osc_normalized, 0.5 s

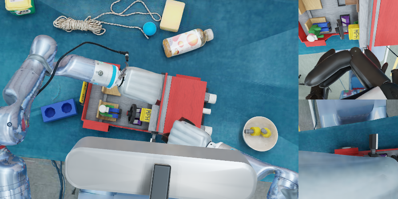R 276 -82 209, -17 4 -99, 13 99 2, 56, tips -36 93 121, -52 135 137, -53 87 95, -55 85 65, -70 83 53. L 373 43 239, -34 6 -94, -15 -99 -1, 55, tips 25 94 124, 45 135 141, 38 76 82, 48 74 63, 62 70 51. Camera 222 6 1112, 17 2 -99, 12 -99 0

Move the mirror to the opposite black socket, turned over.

[0.032, -0.097, 0.023, 0.001, 0.001, 0.001, -0.34, 0.000, 0.000, 0.000, 0.000, 0.000, 0.000, 0.000, 0.000, 0.000, 0.000, 0.000, 0.000, 0.000, 0.000, 0.000, -0.001, 0.000, 0.006, -0.006, 0.001, 0.000, -0.30, 0.000, 0.000, 0.000, 0.000, 0.000, 0.000, 0.000, 0.000, 0.000, 0.000, 0.000, 0.000, 0.000, 0.000, 0.000]
